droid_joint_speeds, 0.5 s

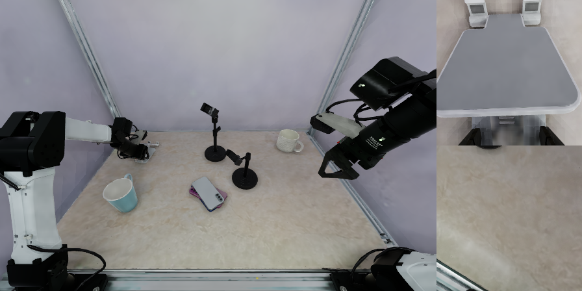R joints 30 70 89 -89 -2 -5, 194 -282 286, 28 20 -94, 58 -81 0, 91. L joints 0 123 83 -20 5 8, 510 385 21, 48 -9 -87, -17 -98 0, 51. Camera -84 1 575, 77 0 -64, 0 -100 0

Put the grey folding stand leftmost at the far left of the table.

[0.00, 0.00, 0.00, 0.00, 0.00, 0.00, 0.00, 0.01, -0.18, -0.08, -0.11, 0.01, 0.01, 0.43]
